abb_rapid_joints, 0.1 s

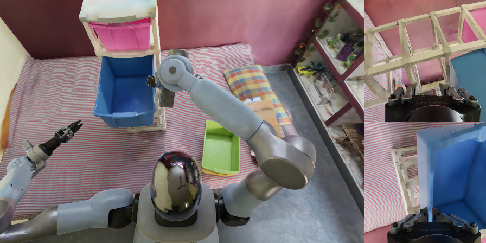R joints -68 -78 86 84 43 30 -59, 436 91 689, 55 31 -78, -8 94 32, 9. L joints 28 29 41 -93 -142 37 70, 397 475 454, 76 -65 0, -17 -20 97, 43. Camera -111 -1 1313, 52 -3 -86, -1 -100 2
T_ROB_R: MoveAbsJ [-68.1,-78.0,85.8,84.0,42.6,30.0,-58.7], vmax, fine, tool0;
T_ROB_R: g_MoveTo 9.1;
T_ROB_L: MoveAbsJ [28.1,28.5,41.1,-92.8,-142.4,36.5,69.6], vmax, fine, tool0;
T_ROB_L: g_MoveTo 42.8;

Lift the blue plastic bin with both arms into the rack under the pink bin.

T_ROB_R: MoveAbsJ [-74.9,-78.4,88.9,78.9,38.0,30.4,-60.6], vmax, fine, tool0;
T_ROB_R: g_MoveTo 0.0;
T_ROB_L: g_MoveTo 43.4;
